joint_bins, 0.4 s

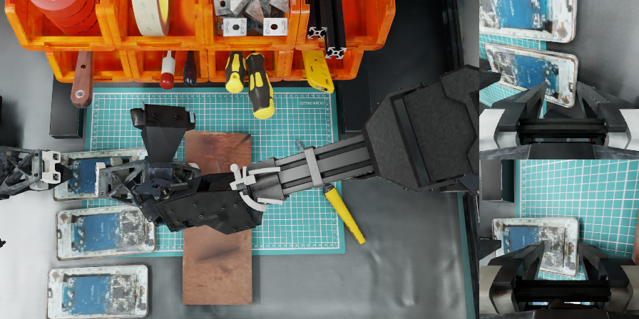R joints 13 47 -24 -35 52 124, -43 137 30, 38 40 -83, 5 -91 -42, 42. L joints -31 -20 76 49 19 10, -56 274 25, 2 -43 -90, -6 90 -43, 40. Camera -151 -9 689, 18 -4 -98, -2 -100 3

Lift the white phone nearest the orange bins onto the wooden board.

128 131 121 130 131 125 190 132 130 126 125 127 134 177
